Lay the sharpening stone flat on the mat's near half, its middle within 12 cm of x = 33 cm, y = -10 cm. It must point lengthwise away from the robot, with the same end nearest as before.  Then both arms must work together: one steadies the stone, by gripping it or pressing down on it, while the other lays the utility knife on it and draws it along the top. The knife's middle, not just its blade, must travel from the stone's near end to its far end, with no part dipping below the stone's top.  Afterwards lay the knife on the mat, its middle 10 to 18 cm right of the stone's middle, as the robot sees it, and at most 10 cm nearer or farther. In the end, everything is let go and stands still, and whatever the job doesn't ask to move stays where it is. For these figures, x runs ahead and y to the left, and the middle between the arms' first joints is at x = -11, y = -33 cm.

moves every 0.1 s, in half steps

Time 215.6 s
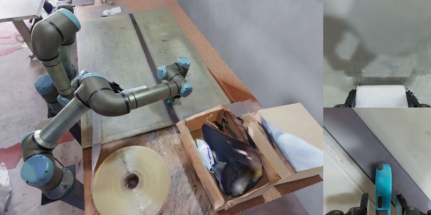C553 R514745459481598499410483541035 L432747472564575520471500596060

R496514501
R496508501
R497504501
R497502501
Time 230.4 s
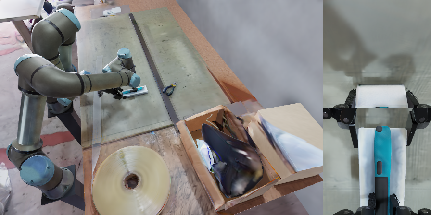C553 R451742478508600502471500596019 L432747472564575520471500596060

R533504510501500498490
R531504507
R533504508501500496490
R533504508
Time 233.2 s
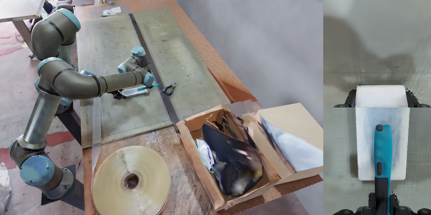C553 R477742486518598505471500596019 L432747472564575520471500596060

R501482498499500502490
R502472501499500504490
R502470501
R502474501501500504490
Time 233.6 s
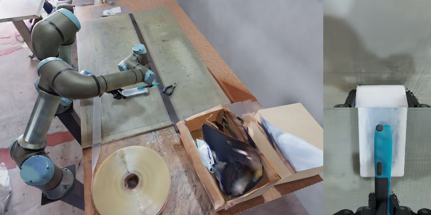C553 R477738486516599504471501596019 L432747472564575520471500596060

R500484500
R502490501
R502494501
R502496501
R500496500
R500496500
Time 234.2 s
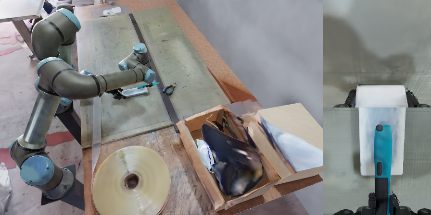C553 R477737486515599504471500596019 L432747472564575520471500596060

R500496500
hold
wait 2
R500502489
R499508461
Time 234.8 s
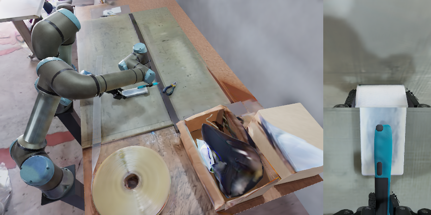C553 R477737484515599505471500596019 L432747472564575520471500596060

R494514423
R485520390
R475522370
R467524362
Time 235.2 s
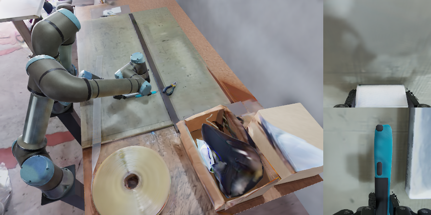C553 R474741464515599505471500596019 L432747472564575520471500596060

R460524369499500502490
R460520392
R472514430
R488506470
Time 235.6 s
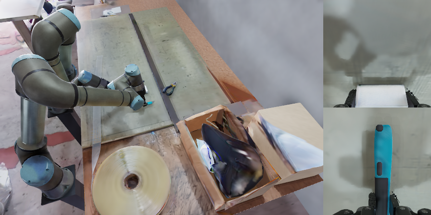C553 R468744446514599504471500596019 L432747472564575520471500596060

R498502495
hold
hold
hold
R499504502 L500500500500500500528
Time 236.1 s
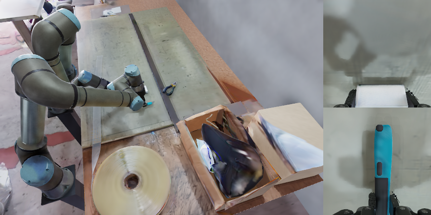C553 R468744446514599504471500596019 L432747472564575520471500596060

R500510500 L500500500500500500528
R500520500 L500500500500500500528
R498528499 L500500500500500500521
R498526499 L498492499500500500509
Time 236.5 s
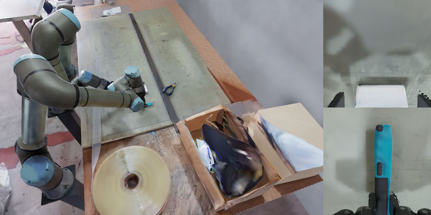C553 R468747446514599505471500596019 L432747472564575520471500596088

R498522499 L496486499499500502500
R498514499 L494478498498500506500
R498508499 L494476498497500508500
R498504499498500499540 L496472499497500508500
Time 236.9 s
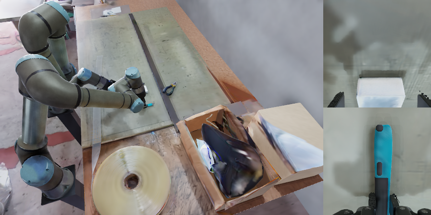C553 R468748446514599504471500596019 L431743472561577519471499596088

R498504499498500499540 L496472499498500506500
R498496499500500500540 L494472498498500506500
R500488500499500502540 L494472498497500508500
R500478500499500502540 L495472496497500508500
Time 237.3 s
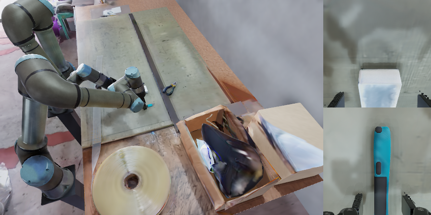C553 R468747446514599504471500596056 L430738471557580518471499596088

R504470501500500500537 L497470497495500507500
R504466501501500498526 L494472498498500506500
R504466499501500498514 L496472499498500506500
R504466499 L494472498498500506500
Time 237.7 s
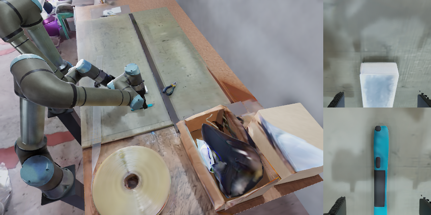C553 R468742446514599504471500596088 L429733471554582517471500596088

R504466501 L497472497497500508500
R504466501 L494476498497500508500
R504466501 L496478499
R503476499 L498488499
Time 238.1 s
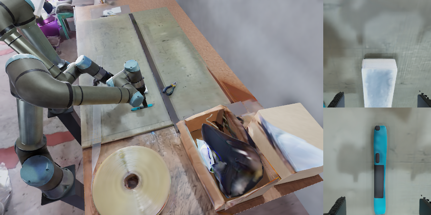C553 R468736446514599504471500596088 L428729471551585516471500596088

R503486499 L500494500
R503492499
R500494500
R502492501
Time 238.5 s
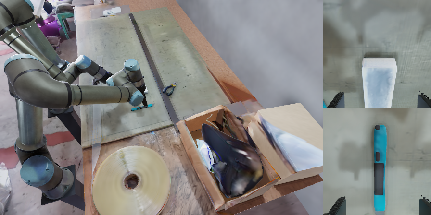C553 R469735446514599504471500596088 L428729471551585516471500596088

R502492501
R502492501
R500492500
R500494500
